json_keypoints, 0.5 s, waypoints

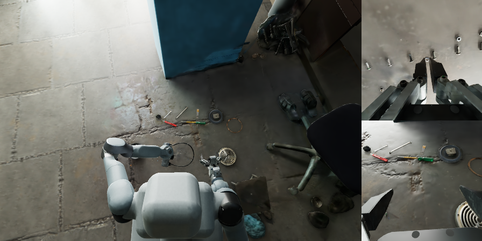R 296 -216 228, 80 11 -59, 14 -99 2, 101. L 287 80 27, 1 1 -100, 17 99 1, 7. Camera 77 -24 1554, 33 0 -94, 0 -100 0
{"right": {"points": [199.2, -228.7, 298.1, 286.8, -156.0, 226.5, 304.4, -276.1, 229.0]}, "left": {"points": [286.0, 79.8, 146.8, 289.2, 93.5, 26.9, 284.6, 67.4, 26.7]}}

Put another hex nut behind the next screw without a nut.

{"left": {"points": [269.0, 93.6, 140.9, 271.8, 105.1, 20.9, 267.9, 82.9, 20.8]}}
